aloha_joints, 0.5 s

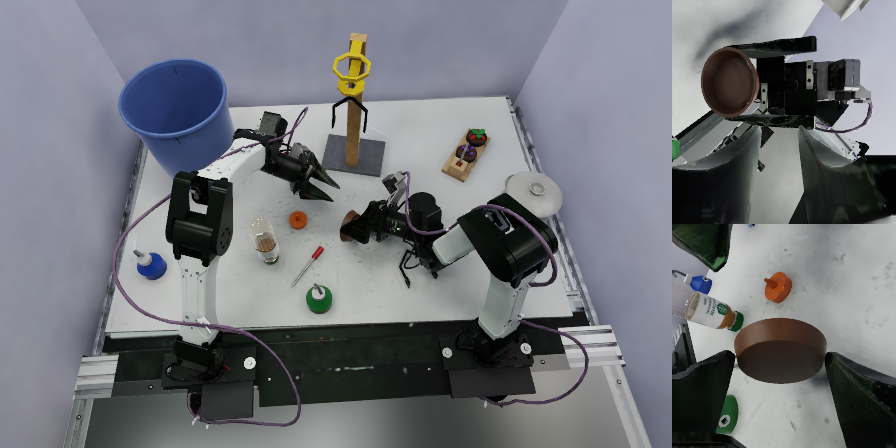R joints 27 107 29 61 -31 35, 310 -31 66, 51 83 -25, 52 -52 -67, 83. L joints -19 125 97 -45 59 -49, 363 20 138, -13 -86 -50, 44 -50 74, 32. Camera -158 35 957, 47 -2 -88, -5 -100 0
[-0.331, 2.187, 1.691, -0.789, 1.037, -0.859, 0.35, 0.474, 1.870, 0.513, 1.065, -0.533, 0.619, 0.91]

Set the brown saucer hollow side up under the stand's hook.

[-0.331, 2.187, 1.690, -0.791, 1.037, -0.859, 0.35, 0.453, 1.901, 0.499, 1.280, -0.550, 0.660, 0.47]
